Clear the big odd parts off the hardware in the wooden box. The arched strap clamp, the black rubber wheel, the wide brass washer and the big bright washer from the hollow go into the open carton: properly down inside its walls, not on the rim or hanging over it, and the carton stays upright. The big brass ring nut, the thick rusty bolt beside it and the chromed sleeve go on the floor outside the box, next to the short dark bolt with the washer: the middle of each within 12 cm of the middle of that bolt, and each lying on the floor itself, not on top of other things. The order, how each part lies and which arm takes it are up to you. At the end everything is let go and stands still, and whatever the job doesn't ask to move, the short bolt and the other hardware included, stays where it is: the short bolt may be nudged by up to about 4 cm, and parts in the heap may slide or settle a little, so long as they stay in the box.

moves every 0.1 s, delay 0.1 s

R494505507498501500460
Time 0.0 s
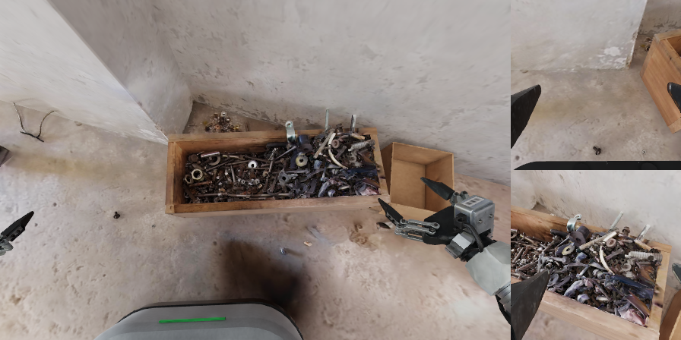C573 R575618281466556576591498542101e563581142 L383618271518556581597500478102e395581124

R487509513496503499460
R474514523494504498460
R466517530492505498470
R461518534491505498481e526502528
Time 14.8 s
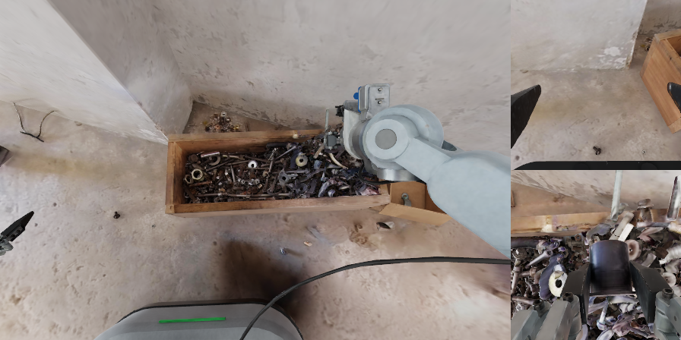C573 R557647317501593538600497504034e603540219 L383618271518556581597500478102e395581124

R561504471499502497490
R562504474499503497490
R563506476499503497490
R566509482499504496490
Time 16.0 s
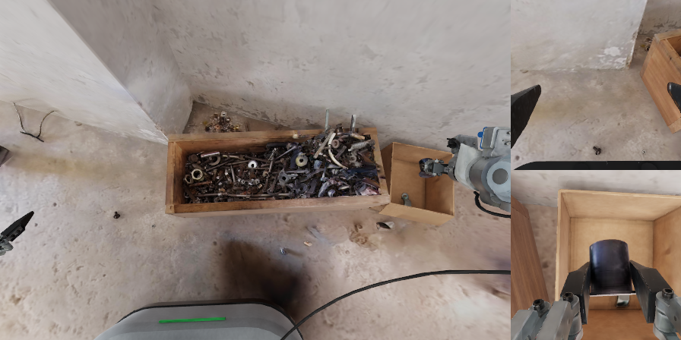C573 R629665306516592535598488486034e605537210 L383618271518556581597500478102e395581124

R528546507e490538525
R519549505e487542523
R514549507
R510543506
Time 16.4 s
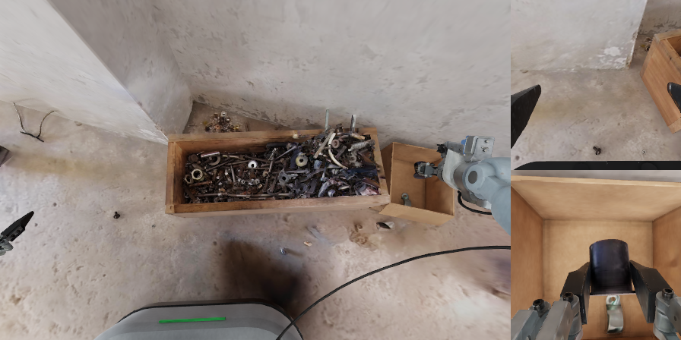C573 R637682309517592535598488484034e601550220 L383618271518556581597500478102e395581124

R511536504
R511529502
R511524501
R509522502
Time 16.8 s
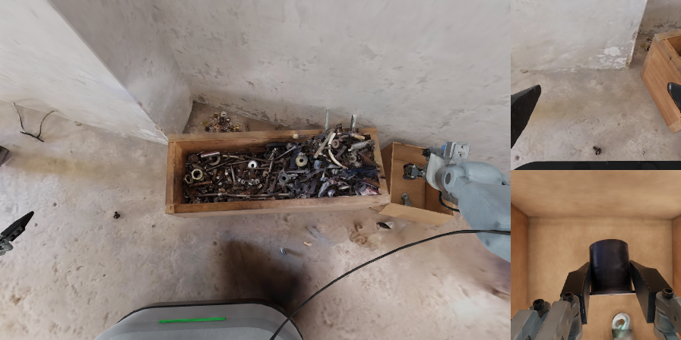C573 R638699312517592535598488484034e592565230 L383618271518556581597500478102e395581124

R509521501
R508517501
R509512500
R508505499500501498514
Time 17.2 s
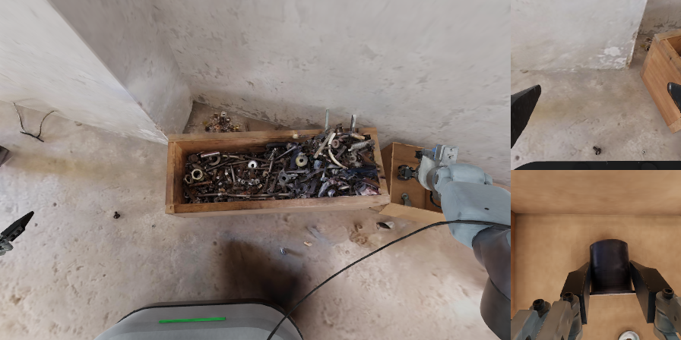C573 R639707314517592535598488484034e585575236 L383618271518556581597500478102e395581124

R506501498499500498514
R503500499500500500512
R502499499500500500505
hold
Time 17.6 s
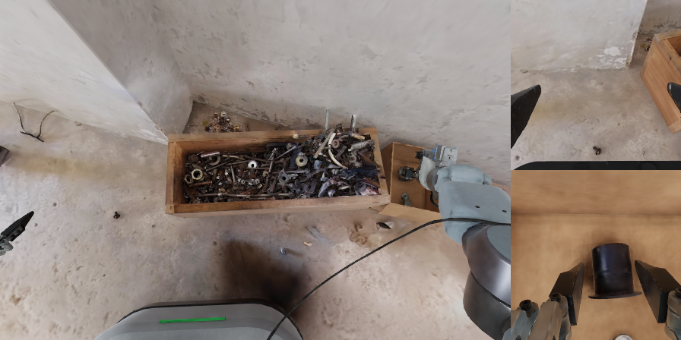C573 R641708313518592534598487484046e582577237 L383618271518556581597500478102e395581124

hold
R502500499
R502500499
hold
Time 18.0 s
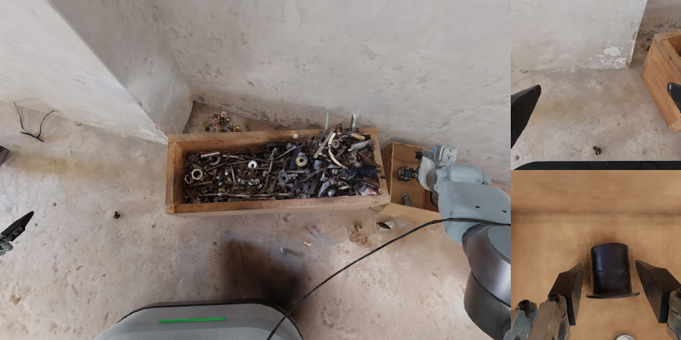C573 R641708313518592534598487484047e582577237 L383618271518556581597500478102e395581124

hold
hold
R499491498
R498482497
R495467496
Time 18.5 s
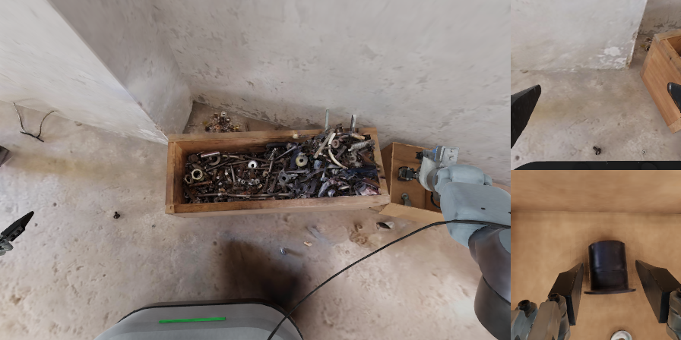C573 R642706312519592534598486484047e586573235 L383618271518556581597500478102e395581124

R489460495
R485449494500497501500
R483443493500495501500
R480439493501494500500
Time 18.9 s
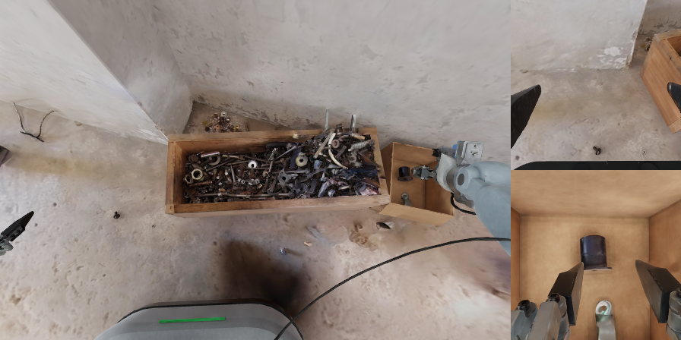C573 R641687308520592534598484485047e598555224 L383618271518556581597500478102e395581124

R476440492501494500500
R460448492501493500500
R450454492501493499500
R437467492501492500500
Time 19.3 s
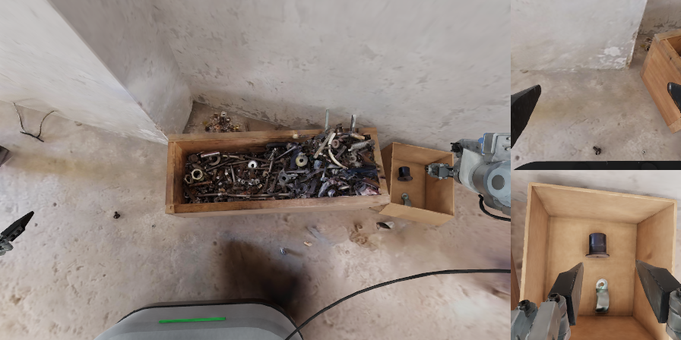C573 R633664304520591536598482492047e605537209 L383618271518556581597500478102e395581124

R432474494501492500500
R431480494500493500500
R430482497500493499500
R430487499501493499500
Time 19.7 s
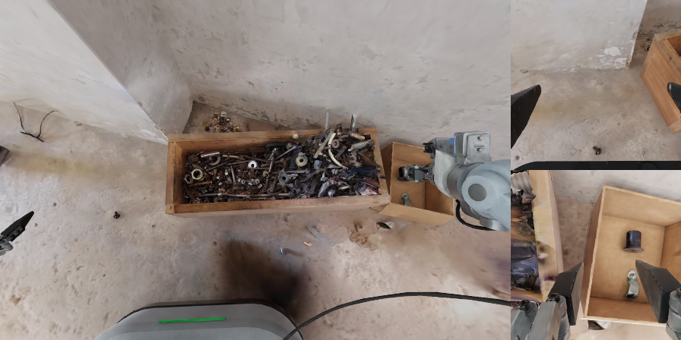C573 R608655301519591538598480500047e606530202 L383618271518556581597500478102e395581124

R429490501501493500500
R429494503500493499500
R428496506500493499500
R429497506500493500500
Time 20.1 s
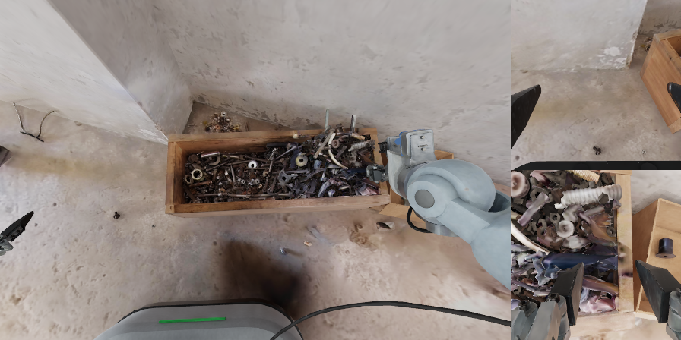C573 R582651302518590540597477508047e606534205 L383618271518556581597500478102e395581124

R431496505501493499500e495532520
R432496505501493499500e492538522
R430497503500494500500
R438506505500492498500
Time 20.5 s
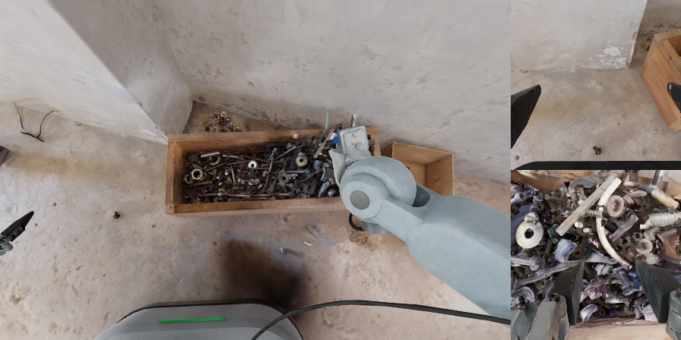C573 R556650304517589542595474516047e603546215 L383618271518556581597500478102e395581124

R443514508501490497500
R467524507501489495500
R486530506502488493500
R501526502501492494500
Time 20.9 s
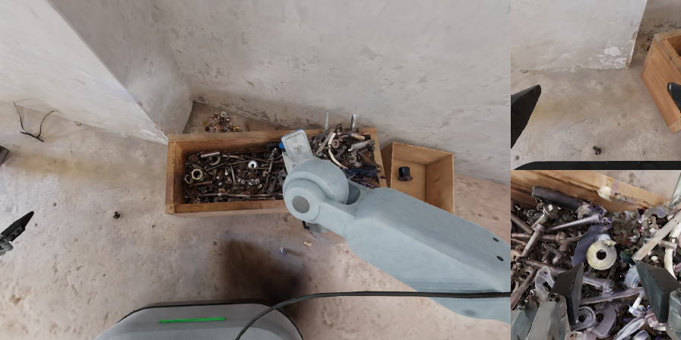C573 R537656308515587547590468529047e597559225 L383618271518556581597500478102e395581124

R500519498499495497500e497496512
R502508500e499492510
R501502501
hold
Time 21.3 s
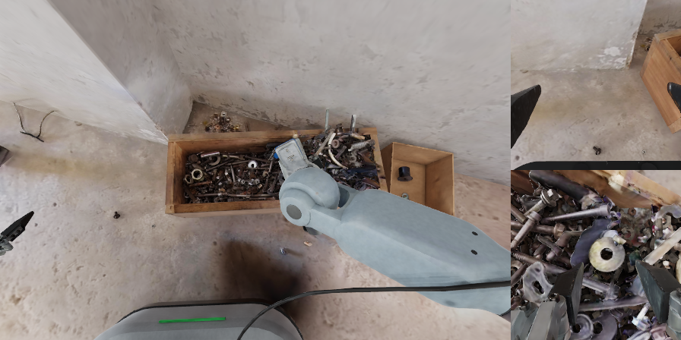C573 R537662308516586548587464535047e596559228 L383618271518556581597500478102e395581124

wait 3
R500502501
R500504502
R500505503
R501506503e498494509
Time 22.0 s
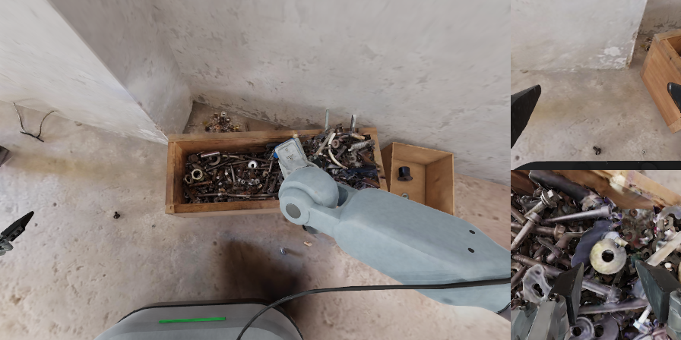C573 R537663308516586548587464535047e595560229 L383618271518556581597500478102e395581124

R502506503e498492511
R502505503
R501505503
R501505503
